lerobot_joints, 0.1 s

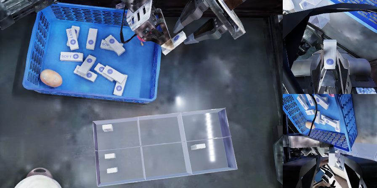R joints -61 10 12 54 70 27, 273 -116 188, -29 70 -65, -40 -71 -58, 31. L joints 42 41 -32 -56 69 40, 259 -88 172, -41 -70 -58, 81 1 -59, 19. Camera 1 0 729, 24 -4 -97, -1 -100 4
{"right_j1.pos": -60.5, "right_j2.pos": 10.4, "right_j3.pos": 11.6, "right_j4.pos": 53.9, "right_j5.pos": 70.2, "right_j6.pos": 26.7, "right_grip.pos": 50, "left_j1.pos": 41.8, "left_j2.pos": 41.2, "left_j3.pos": -31.6, "left_j4.pos": -55.9, "left_j5.pos": 68.6, "left_j6.pos": 40.5, "left_grip.pos": 31}

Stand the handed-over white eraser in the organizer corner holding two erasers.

{"right_j1.pos": -60.5, "right_j2.pos": 10.6, "right_j3.pos": 11.7, "right_j4.pos": 54.0, "right_j5.pos": 70.3, "right_j6.pos": 26.4, "right_grip.pos": 48, "left_j1.pos": 41.8, "left_j2.pos": 41.2, "left_j3.pos": -31.6, "left_j4.pos": -55.9, "left_j5.pos": 68.6, "left_j6.pos": 40.5, "left_grip.pos": 0}
